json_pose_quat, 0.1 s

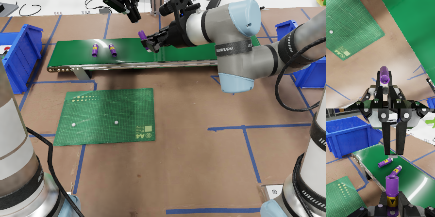R 495 39 202, 49 71 -50, 82 -57 0, 18. L 516 69 267, -28 -41 -87, 82 -57 0, 10. Camera -131 18 631, 65 -2 -76, -5 -100 -1
{"right": {"position": [0.495, 0.039, 0.202], "rotation": [0.231, -0.766, -0.403, -0.444], "gripper": 0.018}, "left": {"position": [0.516, 0.069, 0.267], "rotation": [0.119, 0.855, 0.450, -0.229], "gripper": 0.010}}

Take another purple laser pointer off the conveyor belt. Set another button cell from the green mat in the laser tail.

{"right": {"rotation": [0.230, -0.766, -0.404, -0.444], "gripper": 0.000}, "left": {"position": [0.515, 0.068, 0.263], "rotation": [0.120, 0.855, 0.450, -0.229], "gripper": 0.000}}
